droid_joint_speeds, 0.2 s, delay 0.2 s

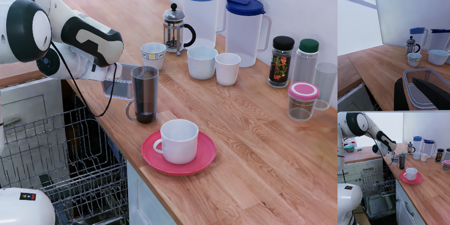R joints 52 27 -23 -98 -150 173 -149, 645 425 95, 80 36 -47, 38 -92 -5, 32. Camera -201 -610 798, 62 56 -55, 67 -74 0

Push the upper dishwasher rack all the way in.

[0.71, -0.36, -0.27, -0.64, 1.44, -0.74, -0.06, 0.59]
